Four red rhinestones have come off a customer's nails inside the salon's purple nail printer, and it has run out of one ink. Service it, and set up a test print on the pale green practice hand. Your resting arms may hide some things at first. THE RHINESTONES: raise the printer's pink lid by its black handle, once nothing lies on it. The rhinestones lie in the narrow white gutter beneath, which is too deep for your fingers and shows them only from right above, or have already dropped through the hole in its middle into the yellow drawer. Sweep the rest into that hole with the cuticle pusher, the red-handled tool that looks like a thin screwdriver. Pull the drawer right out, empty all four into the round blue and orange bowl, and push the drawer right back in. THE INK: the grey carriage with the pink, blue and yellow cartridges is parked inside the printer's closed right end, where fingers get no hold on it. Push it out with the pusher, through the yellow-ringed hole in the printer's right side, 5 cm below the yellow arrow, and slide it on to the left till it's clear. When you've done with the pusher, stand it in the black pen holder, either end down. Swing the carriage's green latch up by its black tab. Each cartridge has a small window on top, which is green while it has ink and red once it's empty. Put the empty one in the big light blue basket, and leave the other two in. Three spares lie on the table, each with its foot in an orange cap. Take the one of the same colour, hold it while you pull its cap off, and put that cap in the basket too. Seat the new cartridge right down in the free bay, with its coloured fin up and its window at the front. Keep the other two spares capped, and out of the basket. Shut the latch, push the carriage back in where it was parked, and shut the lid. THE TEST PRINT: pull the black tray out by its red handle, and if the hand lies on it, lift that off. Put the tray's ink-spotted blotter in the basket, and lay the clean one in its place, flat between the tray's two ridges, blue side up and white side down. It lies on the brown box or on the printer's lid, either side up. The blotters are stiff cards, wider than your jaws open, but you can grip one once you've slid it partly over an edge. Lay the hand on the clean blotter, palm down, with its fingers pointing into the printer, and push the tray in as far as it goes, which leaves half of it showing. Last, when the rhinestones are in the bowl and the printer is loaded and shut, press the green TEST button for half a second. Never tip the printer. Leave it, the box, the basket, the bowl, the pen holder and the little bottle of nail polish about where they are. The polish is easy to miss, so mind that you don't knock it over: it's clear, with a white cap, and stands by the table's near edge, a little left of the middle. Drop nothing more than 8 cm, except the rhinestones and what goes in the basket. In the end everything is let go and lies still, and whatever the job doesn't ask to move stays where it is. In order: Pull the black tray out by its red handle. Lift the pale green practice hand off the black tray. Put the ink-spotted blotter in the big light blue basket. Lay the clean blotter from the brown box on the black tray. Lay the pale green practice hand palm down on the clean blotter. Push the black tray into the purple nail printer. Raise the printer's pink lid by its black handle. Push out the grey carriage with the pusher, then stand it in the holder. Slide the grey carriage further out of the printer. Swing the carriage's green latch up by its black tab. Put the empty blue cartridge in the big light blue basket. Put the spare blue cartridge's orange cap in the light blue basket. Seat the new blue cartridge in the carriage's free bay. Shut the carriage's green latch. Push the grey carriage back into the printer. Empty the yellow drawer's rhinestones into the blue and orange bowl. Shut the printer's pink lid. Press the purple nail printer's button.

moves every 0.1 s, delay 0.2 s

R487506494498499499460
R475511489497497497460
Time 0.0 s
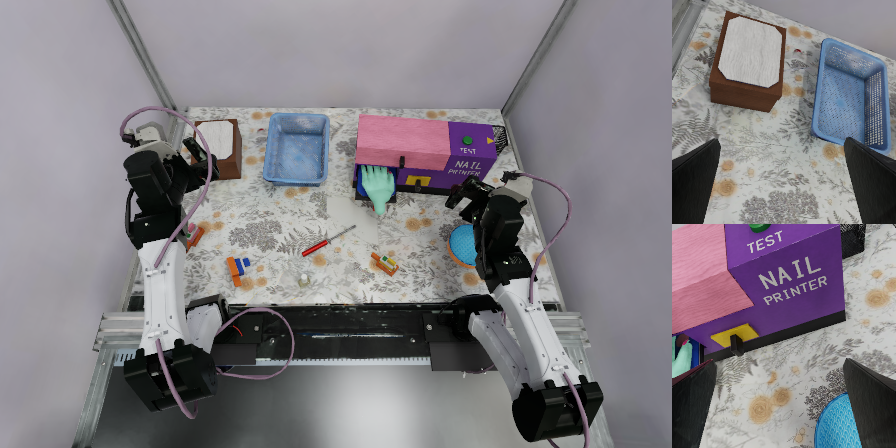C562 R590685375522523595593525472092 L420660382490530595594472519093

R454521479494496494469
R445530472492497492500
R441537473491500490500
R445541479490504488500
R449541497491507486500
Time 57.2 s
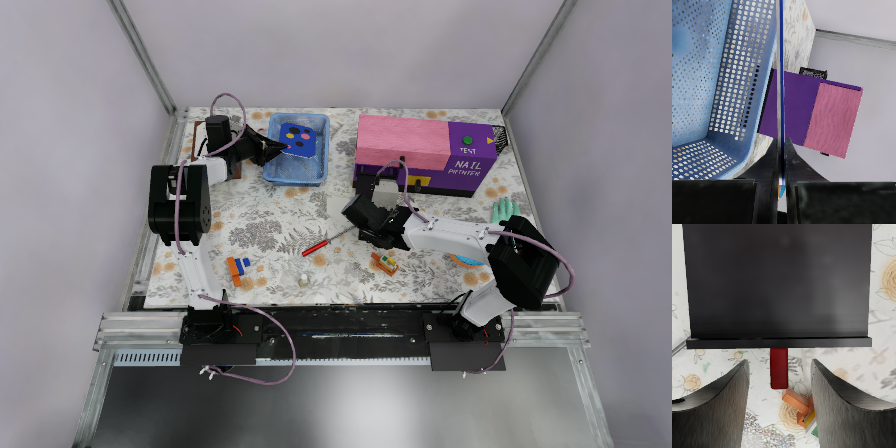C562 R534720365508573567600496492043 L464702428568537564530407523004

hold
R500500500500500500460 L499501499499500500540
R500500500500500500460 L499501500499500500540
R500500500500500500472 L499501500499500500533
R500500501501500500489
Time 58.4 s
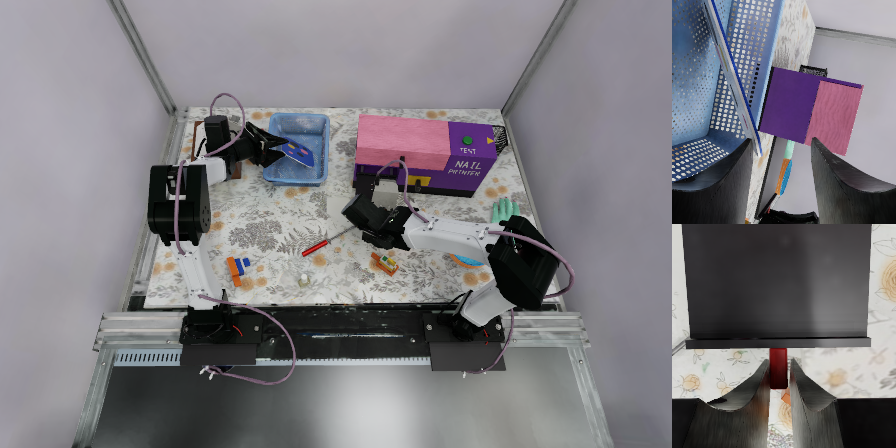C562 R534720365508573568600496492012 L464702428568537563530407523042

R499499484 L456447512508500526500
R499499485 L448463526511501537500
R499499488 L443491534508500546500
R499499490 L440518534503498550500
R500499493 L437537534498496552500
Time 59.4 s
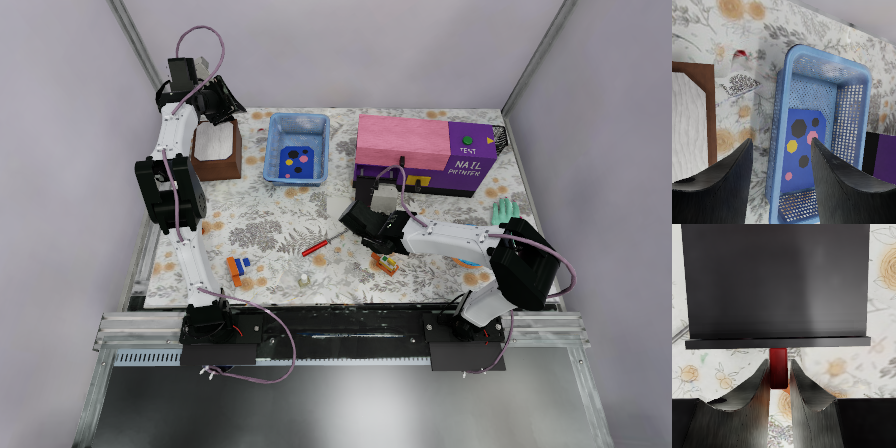C562 R534720362510573568600495492012 L429687450524564573589455510042

R500499497 L450522522502496537500
R500499497 L464529514501496527500
R500499497 L478526508502497516500
R500499498 L486523506503497510500
R500499498 L491516506503497506500
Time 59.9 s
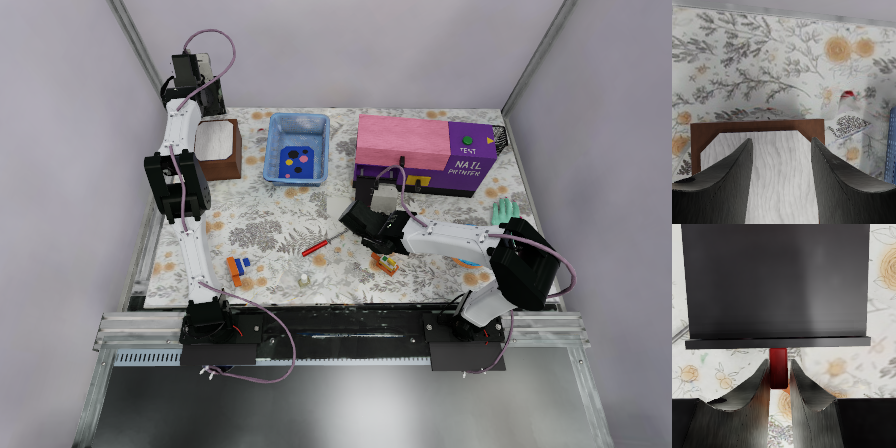C562 R534720362510573568600495492012 L413695459494566575599498510042

R500499498 L493508508505497504500
R499499497 L494505508505497503500
R499499497 L495508506503497503500
R499499497 L495506504502497503500
R500499498 L495503503502497502500
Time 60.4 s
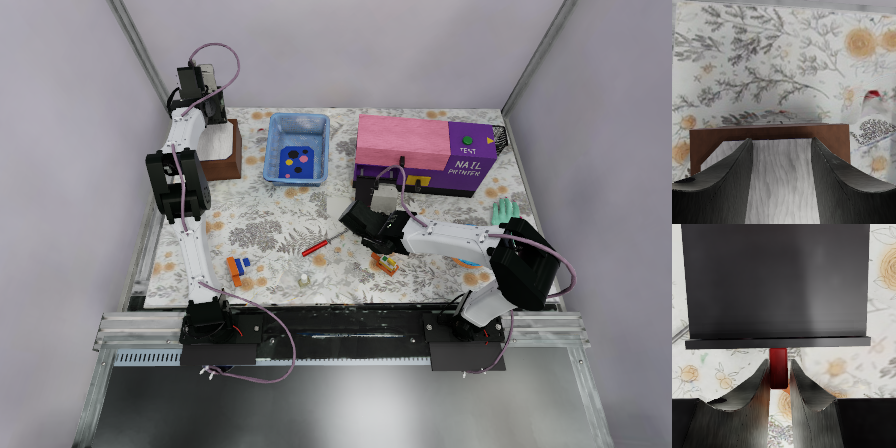C562 R534720362510573568600495492012 L411702459491565576600502509042

R500499498 L496503502501497502500
R500499498 L496504501501497502500
R500499498 L496502501501497502500
R500499498 L496502501501497502500
R500499498 L496502500500497502500
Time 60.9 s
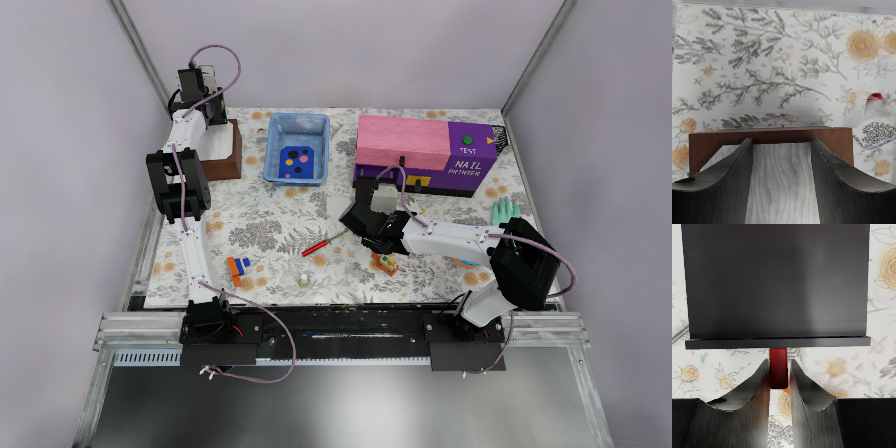C562 R534720362510573568600495492012 L411702460491564577600503509042

R500499498 L496502500500497501500
R500499498 L496502500500497501500
L497502500500497501500
L496502500500497501500
L497502500500497501500
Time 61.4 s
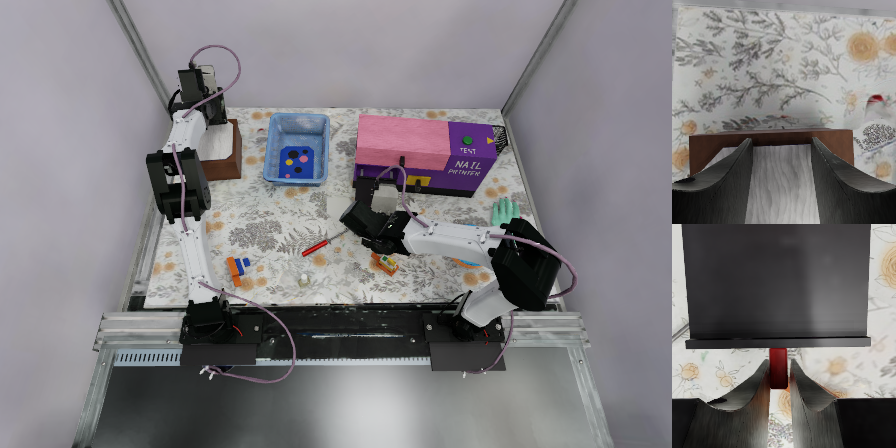C562 R534720361509573568600495492012 L411702460491563577600503509042

L496502500500497501500
L496502500500497501500
L497503496500497501500
L497505493500497501500
L496506488499497501500
L496507481498497501500
L497506473496497501500
L498507467495497501500
L498508464494497501500
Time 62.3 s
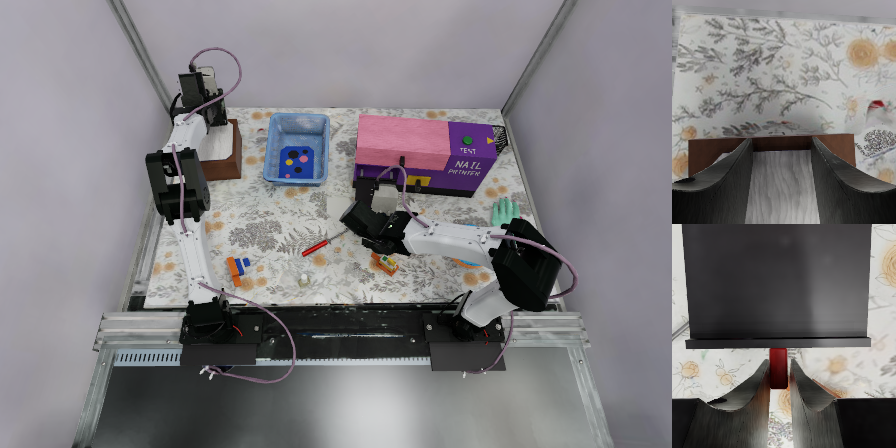C562 R534720361508573567600496492012 L411703460490559580599503510042

L498509464494497500500
L498509464493497500500
L499509464493497500500
L499508466493497500500
L499508467494497500500
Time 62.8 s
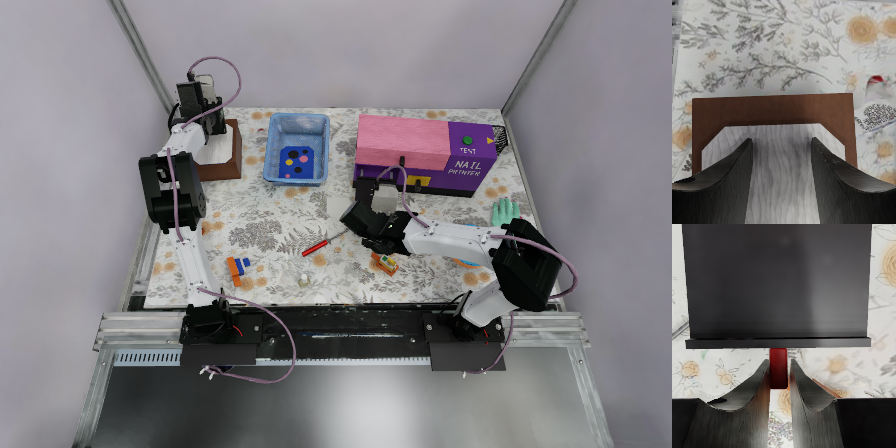C562 R534720361508573567600496492012 L412702451490559580599504510042

L499505475494497500500
L498502480494497500500
L498496486494497500500
L498490487495497500500
L497475490495497500500
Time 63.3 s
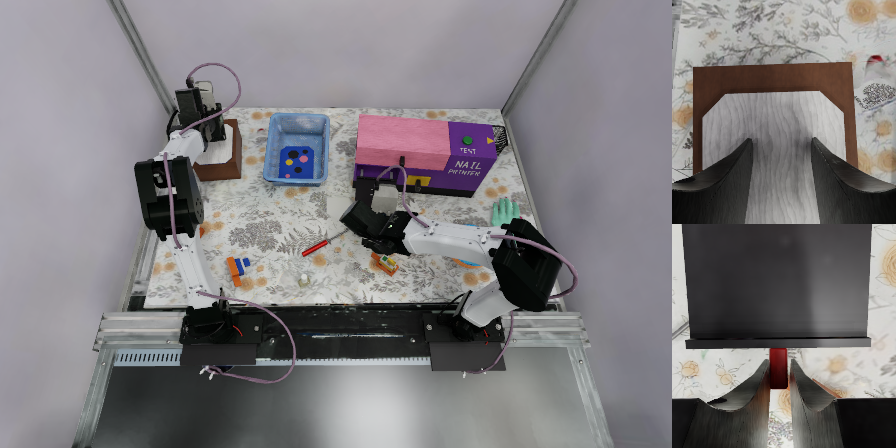C562 R534720361508573567600496492012 L412702446490560580599504510042

L497461494495497500500
L497444497497497500500
L496432501500497501500
L497452497499497501500
L497475493497497500500
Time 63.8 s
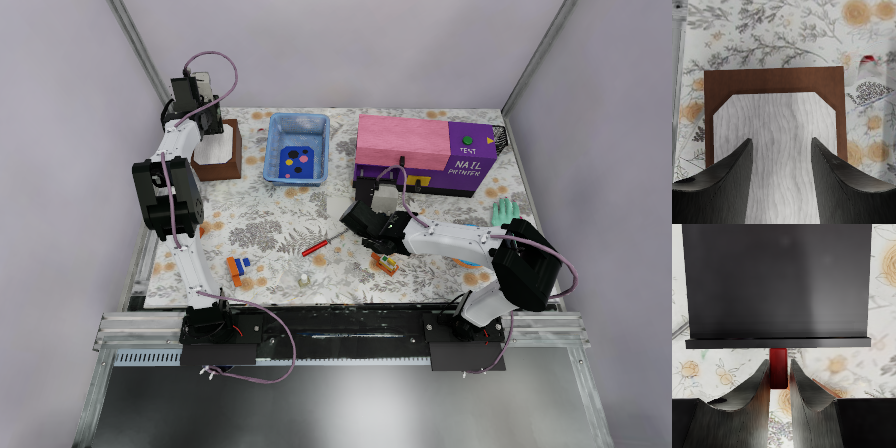C562 R534720361508573567600496492012 L412693446490562578599504510042

L498495490495497500500
L498500491496497500500
L497495495499497501500
L497493497500497501500
L497493498500497501500
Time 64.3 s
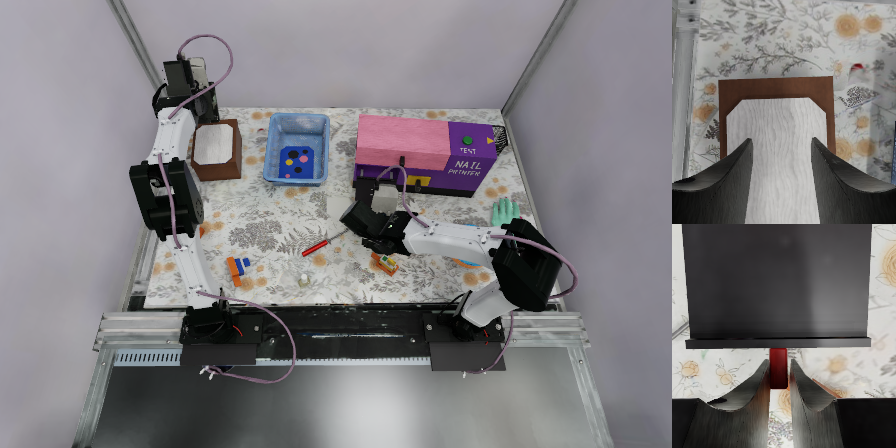C562 R534720361508573567600496492012 L412686446490564577599504510042

L497493498500497501500
L497492498500497501500
L497492498501497501500
L497492498501497501500
L497491499501497501500
L497492499501497501500
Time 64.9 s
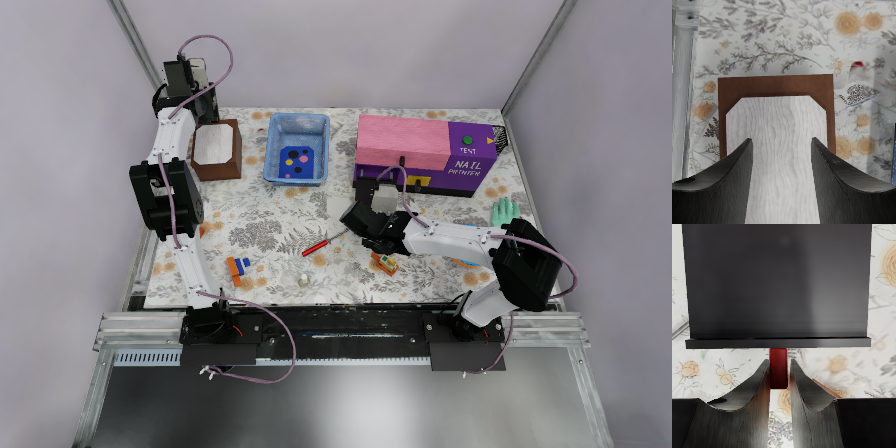C562 R534720361508573567600496492012 L412686446490564576599504510042

L497491499501497501500
L497491499501497501500
L497491499501497501500
L497492499501497501500
L495495511501497501540
L494500523501497501540
L493511533501497501539
L493526533500497501513
L495537520498498500508
L497535511
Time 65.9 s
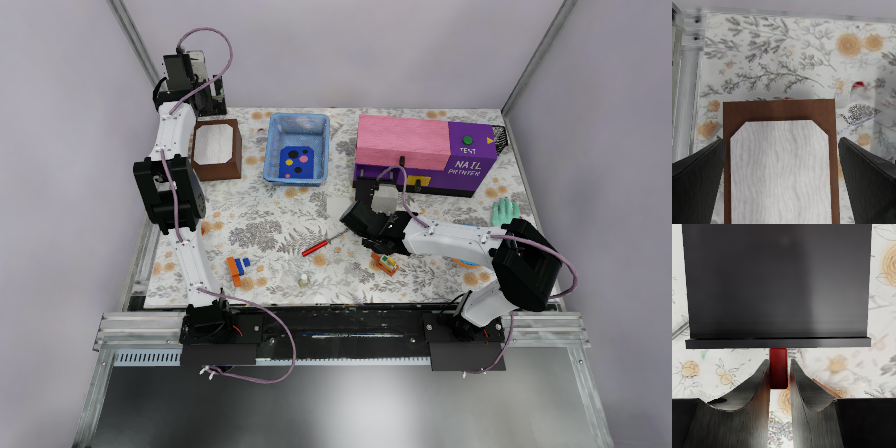C562 R534720361508573567600496492012 L411686452489562578599504510088

L497521508502498501500
L498514506504498501500
L498511506503498501500
L498512505503498501500
L498512505502498501500
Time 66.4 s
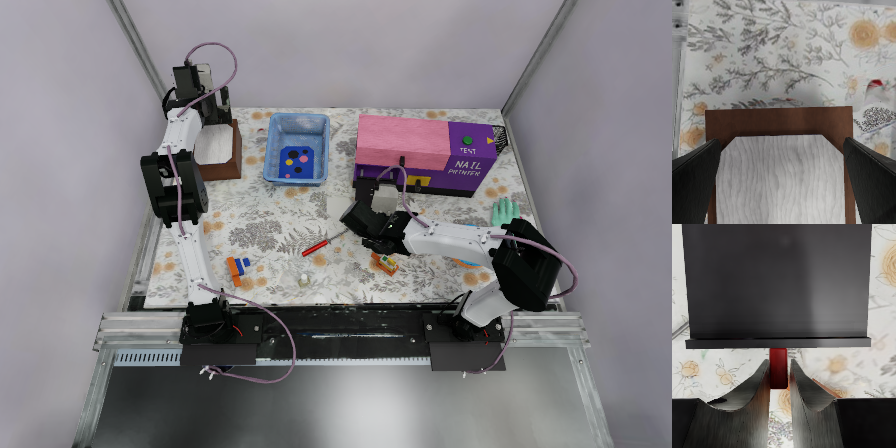C562 R534720361508573567600496492012 L410699455490565575599504510092

L498514504
L498512503
L498510502
L498508502
L498508502
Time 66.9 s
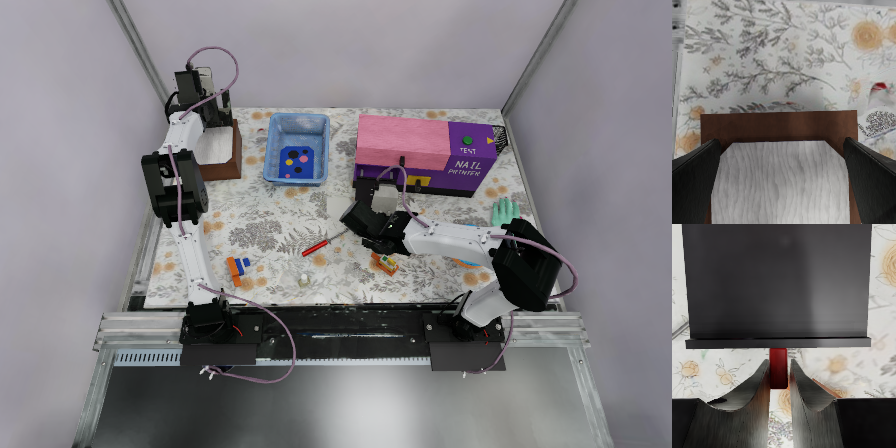C562 R534720361508573567600496492012 L410701456489564576599504510092

L498508501
L498508501
L498508501
L498508501
L499508501
L498508501
L498508501
L498508501
L498508501
L498508501
L499508500
L499506500
L500502500
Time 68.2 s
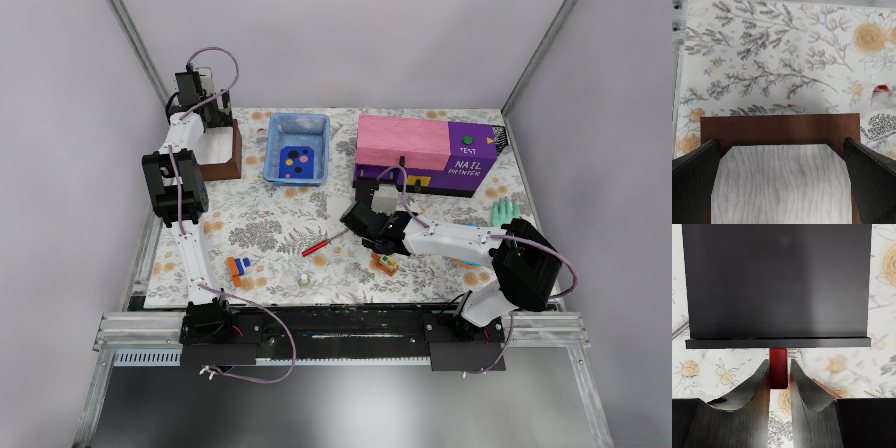C562 R534720361508573567600496492012 L410702456489563577599505511092

hold
L501498501
L501498501
L501498501
hold
L501498501
L501498501
L502499501
L501499500
L501500497
L501502493
L503504488
L505506482
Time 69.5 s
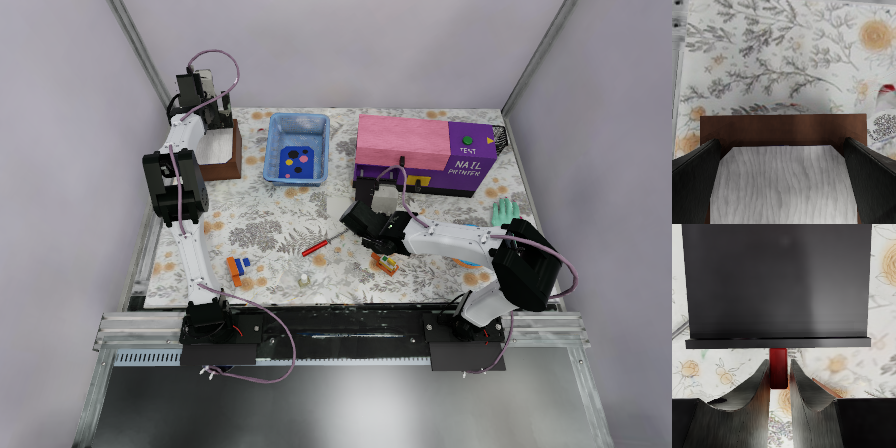C562 R534720361508573567600496492012 L409703457488563577599505512092

L506507475
L506508470495500499500
L505508465494500500500
L504508463493500499500
L504509463493501499500
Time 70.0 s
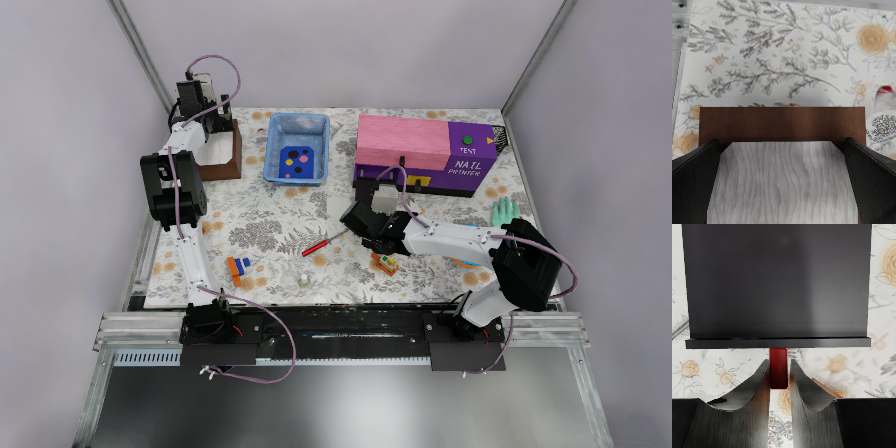C562 R534720361508573567600496492012 L410703454487558580599504513092

L504509464492501499500
L505507471493501499500
L504504477492501499500
L503499482492501499500
L503494484492501499500
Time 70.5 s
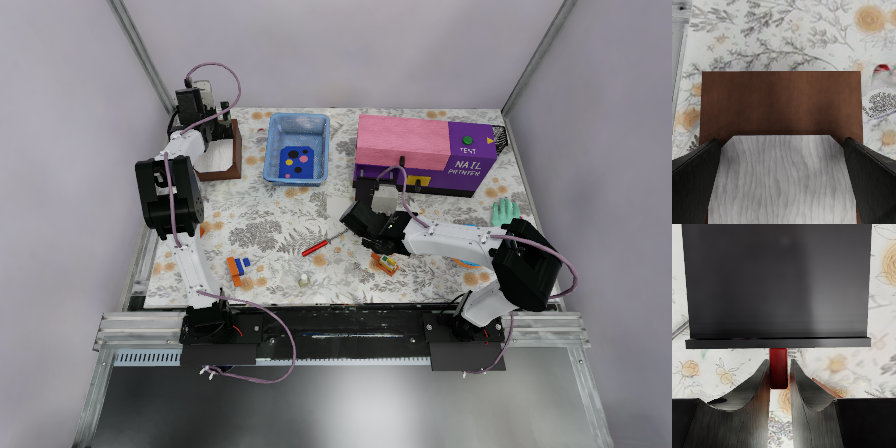C562 R534720361508573567600496492012 L411702447487558580599504513092

L503479487492501499500
L503465490493501499500
L502448494495501500500
L502436498
L502451495
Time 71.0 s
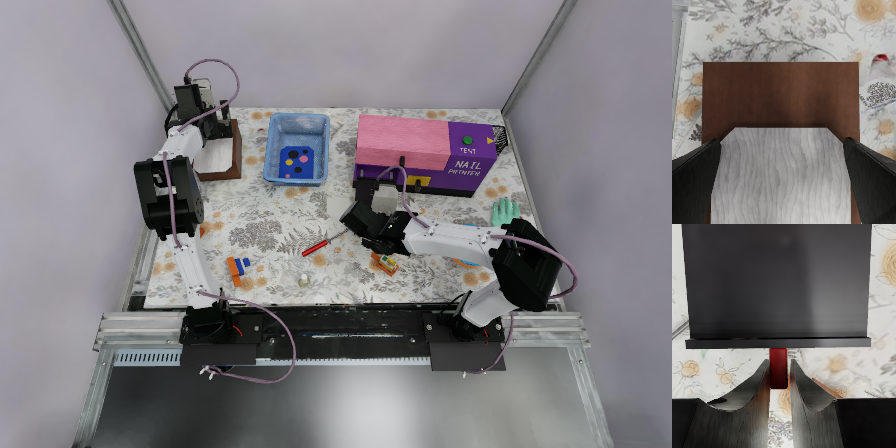C562 R534720361508573567600496492012 L411699446487562577599504513092

L502472491497501500500
L502494487495501500500
L502499488495501500500
L502494492
L502493493
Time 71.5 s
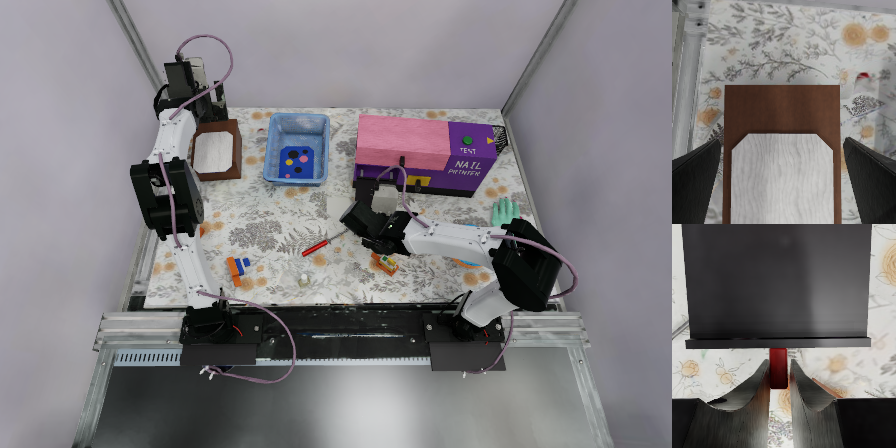C562 R534720361508574567600496492012 L411686447487562577599504513092

L502492494
L502491494
L502491494
L501491494
L501491495
L501491495
L502491495
L502491495
L502491495
L501491495
L501489496
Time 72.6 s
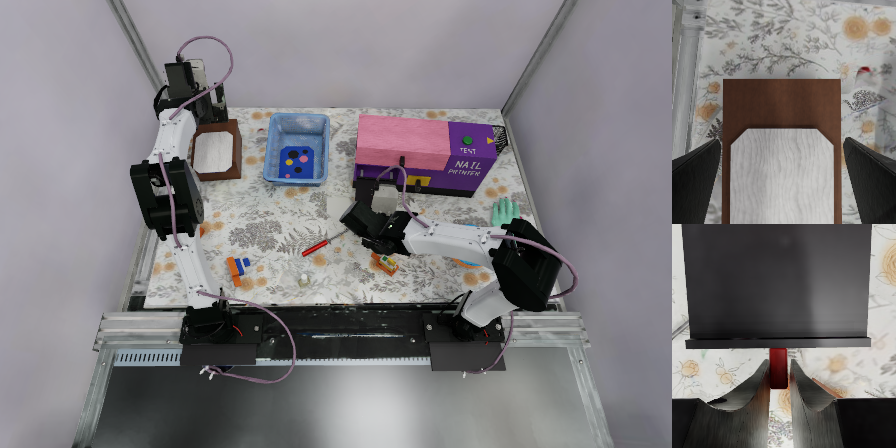C562 R534720361508574567600496492012 L411687446487564576599504513092

L501489497
L501489497
L500499504
L499510511
L499520511
L499531511
L499530508
L500528505
L500521505
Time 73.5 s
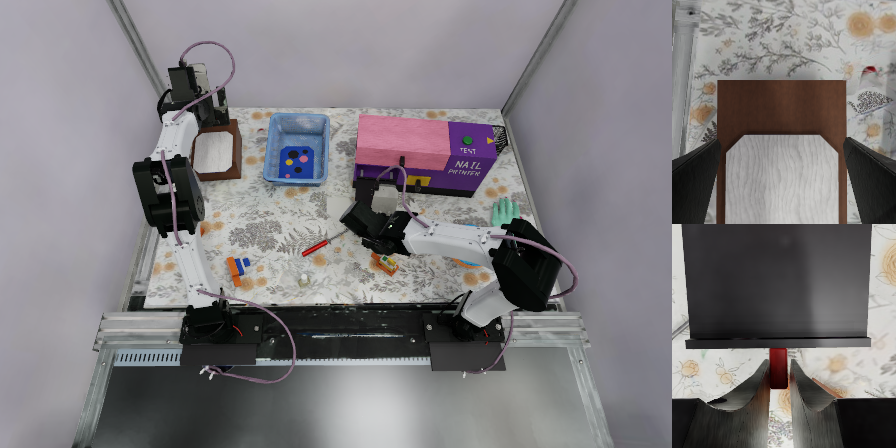C562 R534720361508574567600496492012 L411693448487564576599504513092

L500517505
L500515504
L500515503
L500513502
L500510502
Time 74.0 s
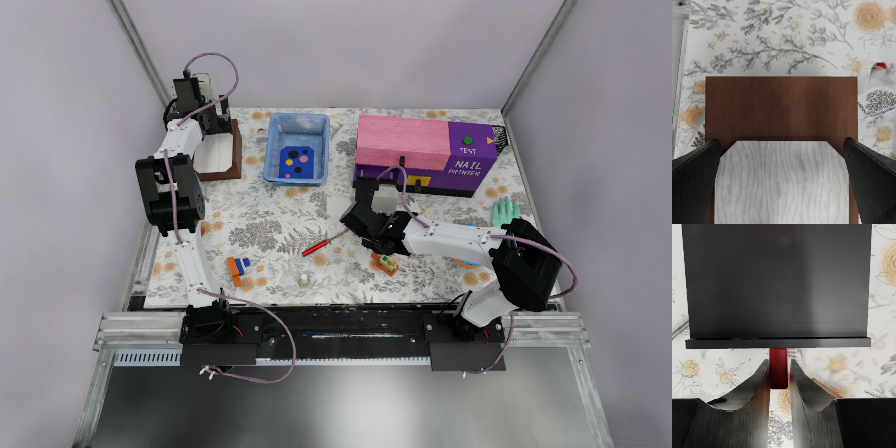C562 R534720361508574567600496492012 L410700448487564576599504513092

L500507502
L500506501
L500506500
L500506500
L500507500
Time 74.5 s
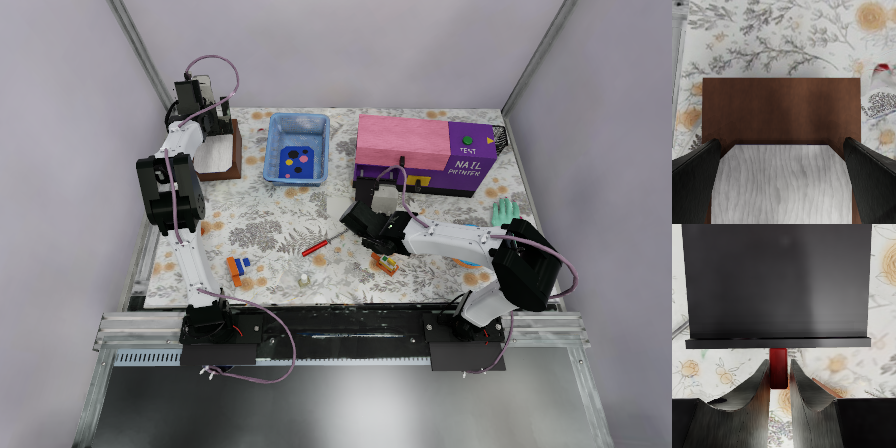C562 R534720361508574567600496492012 L410701449487563577599504513092

L500507500
L500507500
L501507500
L501507500
L501507500
L500507500
L500507500
L500507499
L500506499
L500505499
L500504499
L500504499
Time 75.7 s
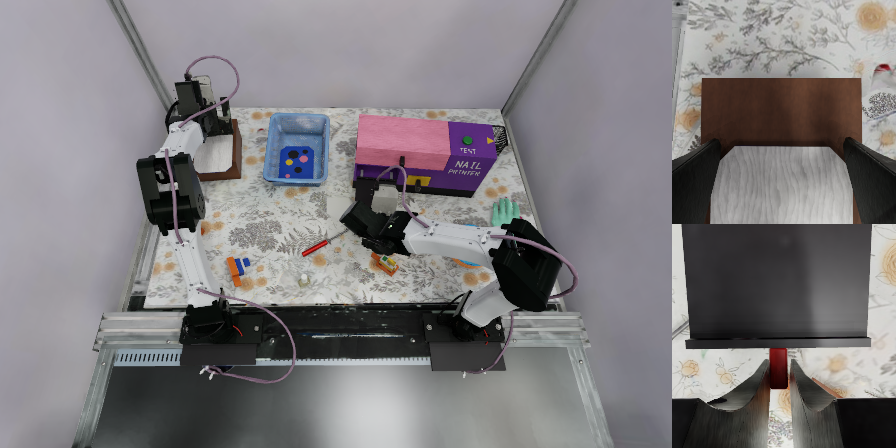C562 R534720361508574567600496492012 L410702449487563577599504513092

L501504499
L501504500
L501503500
hold
hold
hold
L500502500
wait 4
L500502496
L501504493
L502504488
L503504483
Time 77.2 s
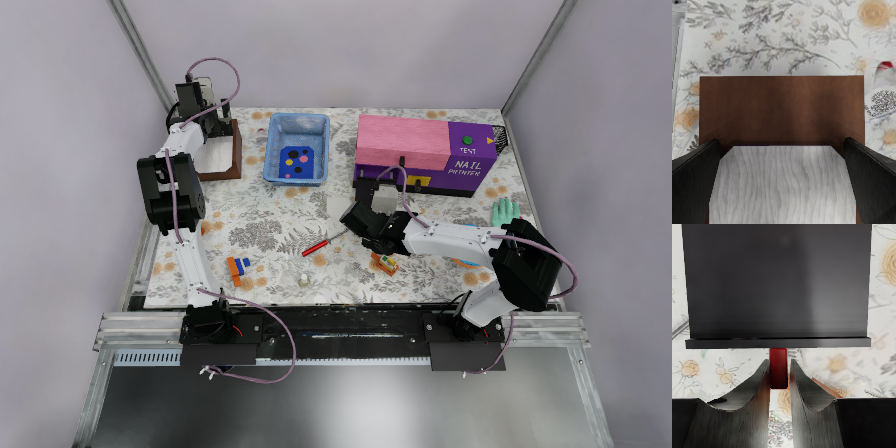C562 R534720361508574567600496492012 L410703449487563577599505513092

L503504478497500500500
L503504474495500499500
L503501477494500499500
L503498480494500499500
L503493485494500499500
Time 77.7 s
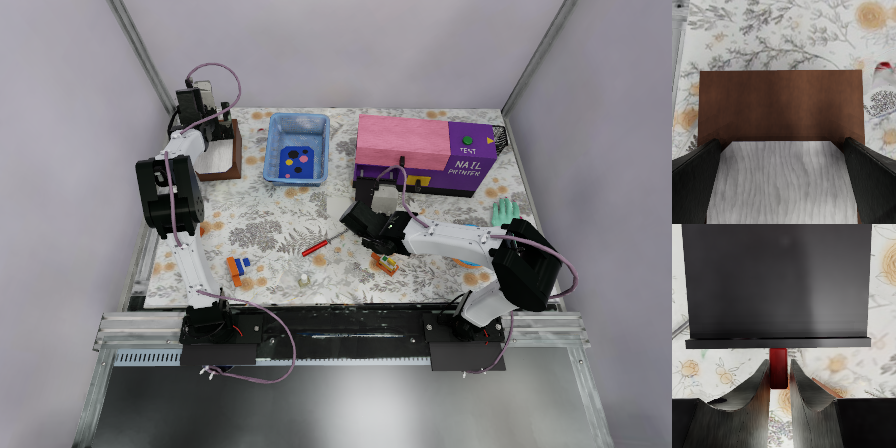C562 R534720361508574567600496492012 L411703447487559580599505513092

L502487486494500499500
L502473488494500499500
L501458492494500499500
L501442495496500499500
L500430500
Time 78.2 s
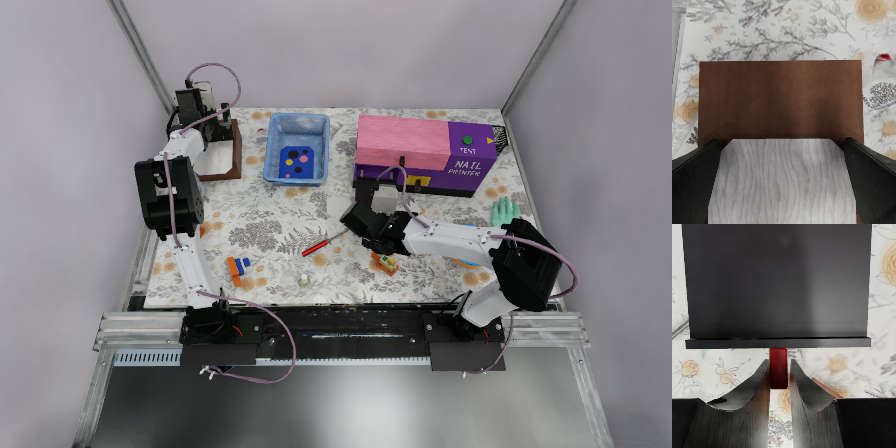C562 R534720361508574567600496492012 L411702445487562578599505512092

L501447497
L502470492
L502491489496500499500
L502495489496500499500
L501491493
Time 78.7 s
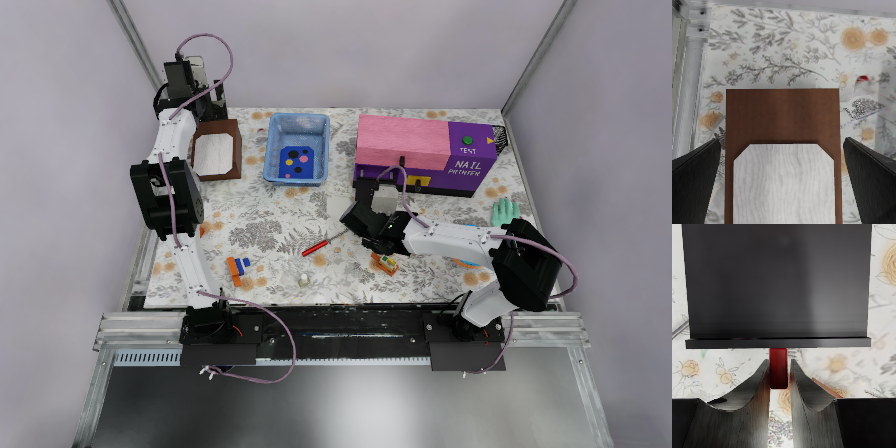C562 R534720361508574567600496492012 L411686447487561578599505512092

L501489495
L501488495
L501488496
L501488496
L501488496
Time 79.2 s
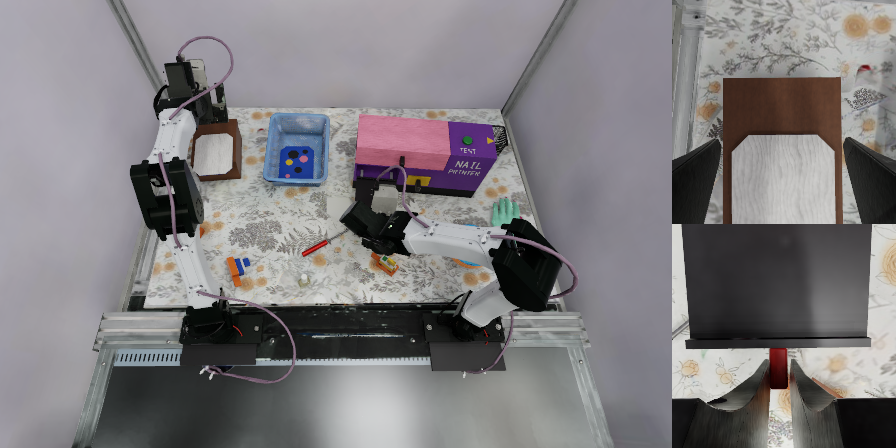C562 R534720361508574567600496492012 L411687446488564576599505512092

L501488496
L501488496
L501488496
L501487497
L501486498
L501485500
L501484501503500500500
L501484502503500500500
L500484502504500500500
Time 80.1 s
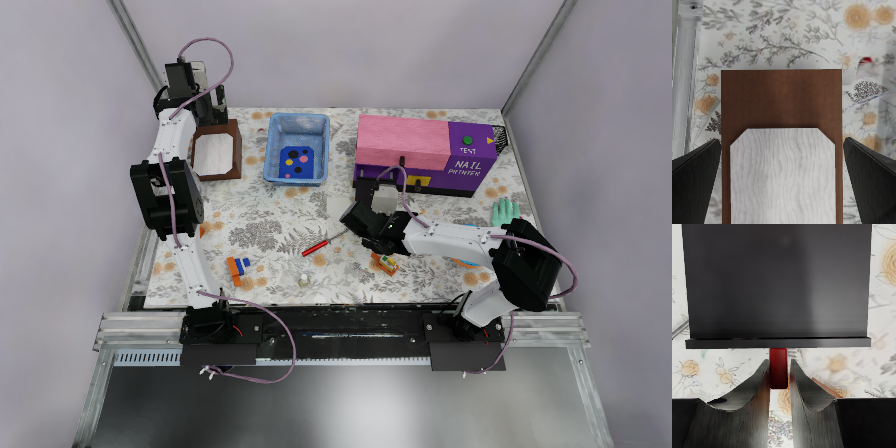C562 R534720361508574567600496492012 L411689445488566574599505512092

L500484502504500500500
L500485502503499500500
L501485502503500500500
R499500500500500500540 L500485502503500500480
R499500500501500500540 L499486502504499500480
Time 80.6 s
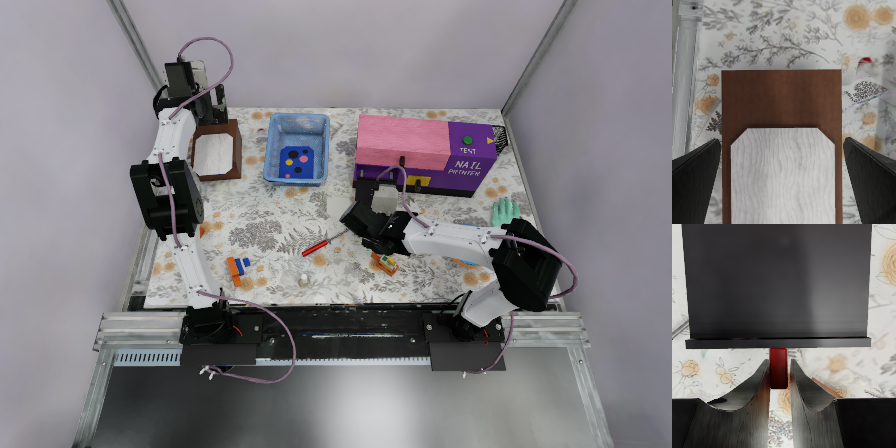C562 R534720361508574567600496492012 L411688445488566574599505512092

R499501500500500500540 L500487501503499500485
R501513495496499499540 L501487502503500500500
R501521492494498498540 L500487501503499500500
R500523491493498498528 L499487501503499500500
R500523490493498498505 L499487501503499500500
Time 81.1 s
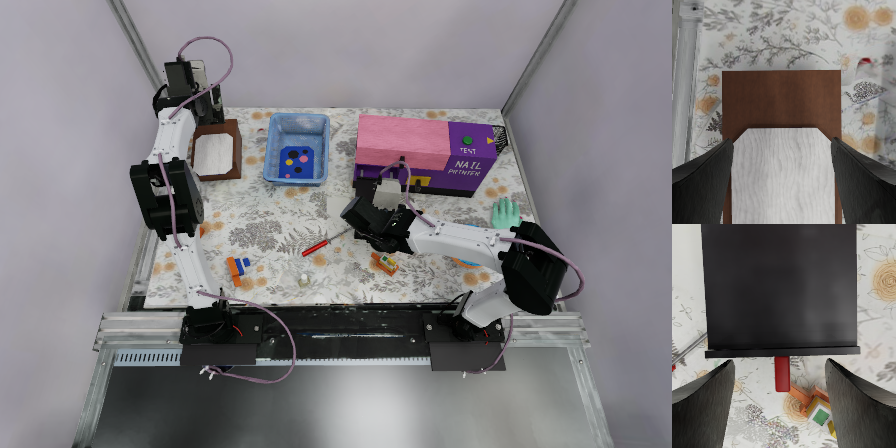C562 R533714364509569572599498490076 L411688445488566574599505512073

R500523490492498498500 L499487501503499500500
R500523490492498499500 L499487501503499500500
R499523490492498499500 L500487501503499500500
R499511490492498499500 L506487491507495495500
R499499490492498499500 L513488481511491491500
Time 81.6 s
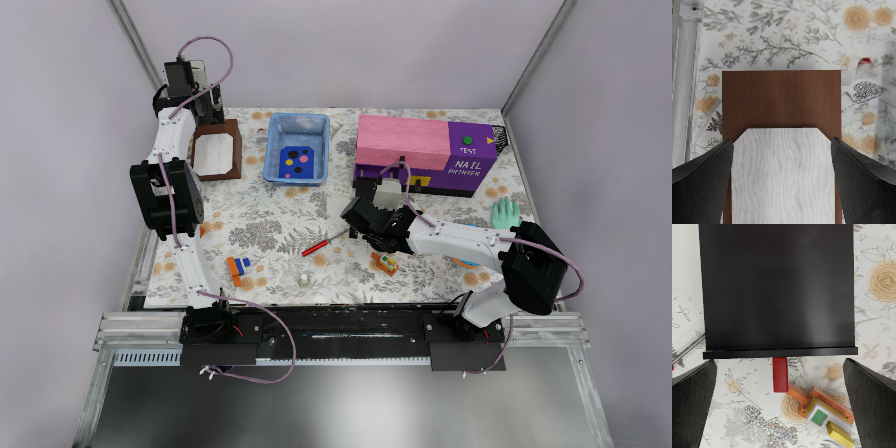C562 R534714364509568572599497490091 L411688445488566574599505512073

R504485495494495500500 L523489464517483483500
R510477499495492500500 L532486457524478476500
R529483511499481500500 L536483456529473472500
R543491522503471500500 L536481459533470469500
R538504523507460501500 L531482464534468467500
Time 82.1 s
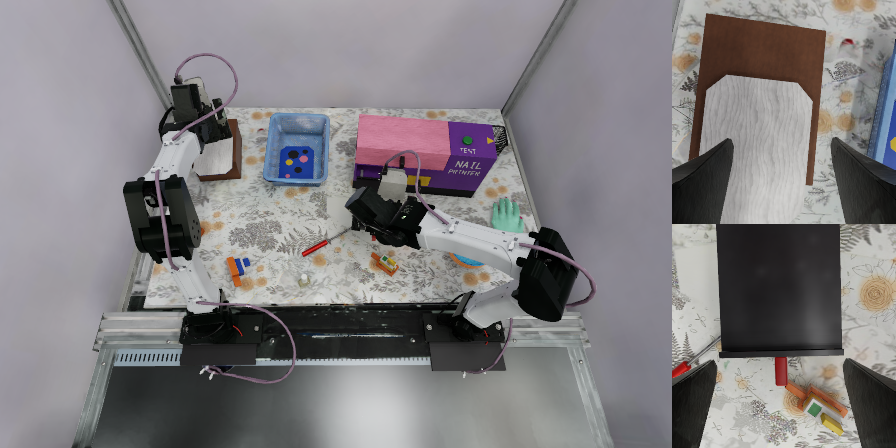C562 R536703366507566575600500490091 L418689429487561578596490525073

R521512519510450502500 L526486467534466466500
R496513517513441503500 L518493472533466465500
R483512515515437505500 L511498476532465464500
R480509514518436506500 L503505481532464464500
R478504510520435508500 L497508484531464464500
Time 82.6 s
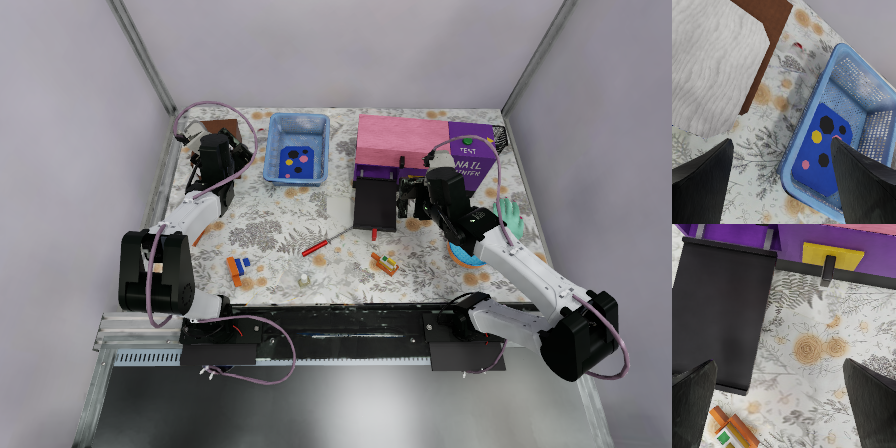C562 R559697377485555582599501517091 L432689409476540588574449543073

R476502506520438509500 L491512488532463464500
R478503502519441510500 L487517491532463464500
R477505497515448510500 L484523492530464465500
R475503492513455510500 L483524490530465465500
R472499490511465509500 L479518494528468469500
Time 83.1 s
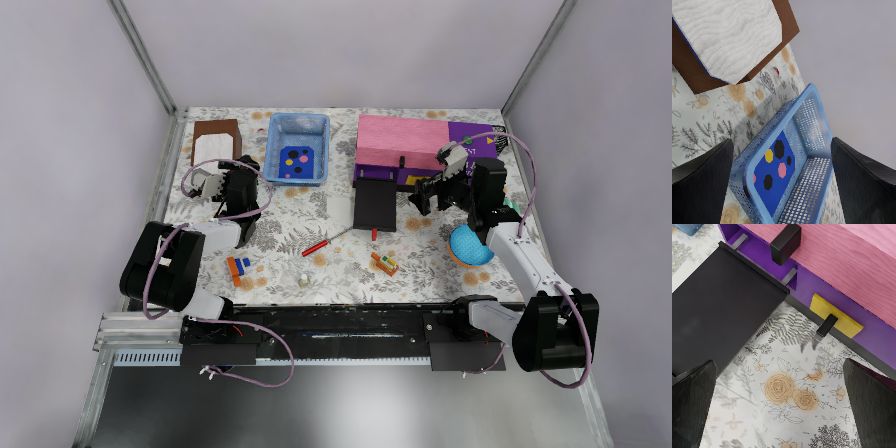C562 R563696386447542574581498559091 L435699400455525586532415542073

R473495490509473508500 L476517497526472473500
R477498491506479508500 L471512505519479481500
R480501491504483507500 L471507513513486488500
R482504492502485507500 L471500518509491493500
R484505492501486507500 L474500519506495497500
